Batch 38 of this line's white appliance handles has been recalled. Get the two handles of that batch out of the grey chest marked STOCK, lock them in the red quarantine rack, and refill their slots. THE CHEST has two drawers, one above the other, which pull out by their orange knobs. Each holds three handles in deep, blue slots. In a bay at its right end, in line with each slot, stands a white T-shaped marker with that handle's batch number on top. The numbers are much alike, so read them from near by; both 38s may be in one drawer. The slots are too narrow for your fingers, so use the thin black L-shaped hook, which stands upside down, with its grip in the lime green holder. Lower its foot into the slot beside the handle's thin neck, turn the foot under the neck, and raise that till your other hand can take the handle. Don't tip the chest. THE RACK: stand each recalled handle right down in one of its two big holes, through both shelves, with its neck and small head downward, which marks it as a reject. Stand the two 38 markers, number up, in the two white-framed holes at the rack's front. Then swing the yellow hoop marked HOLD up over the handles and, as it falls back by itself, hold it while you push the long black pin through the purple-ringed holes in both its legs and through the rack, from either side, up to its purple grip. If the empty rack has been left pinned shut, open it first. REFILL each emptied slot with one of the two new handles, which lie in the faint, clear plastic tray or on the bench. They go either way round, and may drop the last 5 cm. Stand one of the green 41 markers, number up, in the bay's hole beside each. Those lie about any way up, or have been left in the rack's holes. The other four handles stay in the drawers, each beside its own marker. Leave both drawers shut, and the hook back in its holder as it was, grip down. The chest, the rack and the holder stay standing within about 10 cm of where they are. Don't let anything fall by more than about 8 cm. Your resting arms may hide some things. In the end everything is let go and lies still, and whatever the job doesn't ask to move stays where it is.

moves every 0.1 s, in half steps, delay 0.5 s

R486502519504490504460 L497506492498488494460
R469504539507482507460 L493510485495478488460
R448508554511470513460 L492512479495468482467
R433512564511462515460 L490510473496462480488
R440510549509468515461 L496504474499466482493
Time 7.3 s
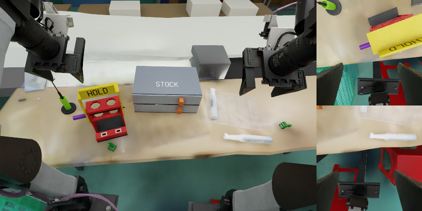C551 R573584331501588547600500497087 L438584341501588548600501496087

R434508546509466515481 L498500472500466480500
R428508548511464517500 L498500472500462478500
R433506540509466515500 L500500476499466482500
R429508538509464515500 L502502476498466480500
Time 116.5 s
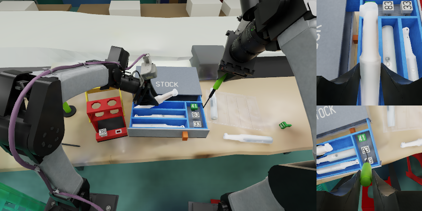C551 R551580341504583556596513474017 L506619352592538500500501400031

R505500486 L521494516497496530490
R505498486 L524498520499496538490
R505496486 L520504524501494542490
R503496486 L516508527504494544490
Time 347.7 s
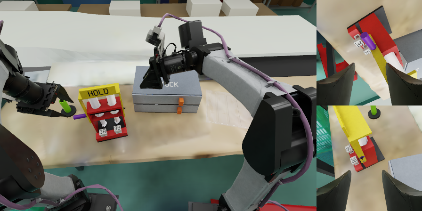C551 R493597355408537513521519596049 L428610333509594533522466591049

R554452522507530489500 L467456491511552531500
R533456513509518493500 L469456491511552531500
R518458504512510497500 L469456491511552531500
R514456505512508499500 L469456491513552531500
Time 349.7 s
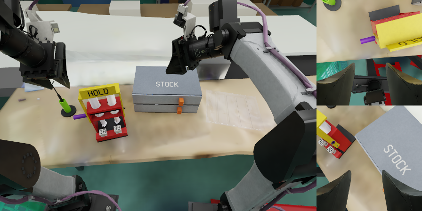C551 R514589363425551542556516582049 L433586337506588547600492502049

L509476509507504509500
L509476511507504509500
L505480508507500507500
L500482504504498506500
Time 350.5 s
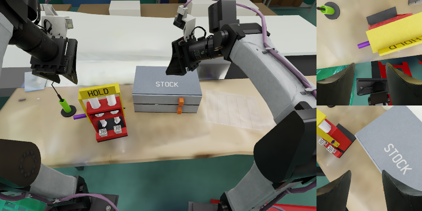C551 R514590363425551541556517581049 L438584341505588548600499493049

L498484500504498504500
L498486498
L498492498
hold
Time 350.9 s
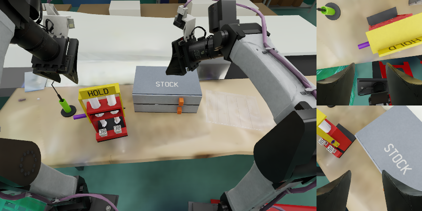C551 R514590363425551541556517581049 L438584341504588548600499493049

hold
hold
hold
hold
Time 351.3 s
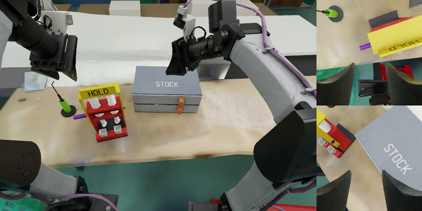C551 R514590363425551541556517581049 L438582341502587550600501494049

hold
hold
hold
hold
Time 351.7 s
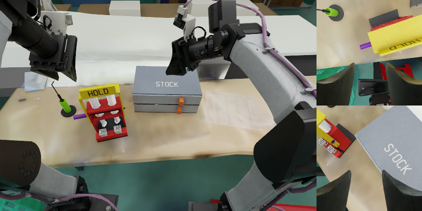C551 R514590363425551541556517581049 L438582341502587550600501494049

hold
hold
hold
hold
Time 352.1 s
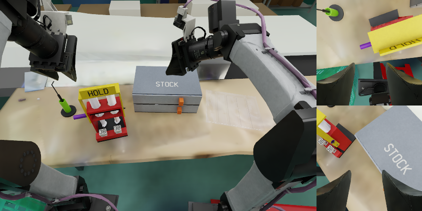C551 R514590363425551541556517581049 L438582341502587550600501494049

hold
hold
hold
hold
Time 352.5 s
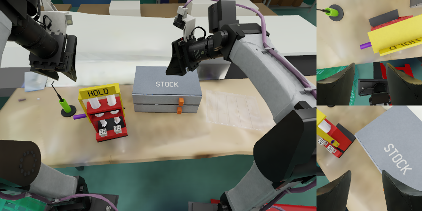C551 R514590363425551541556517581049 L438582341502587550600501494049

done
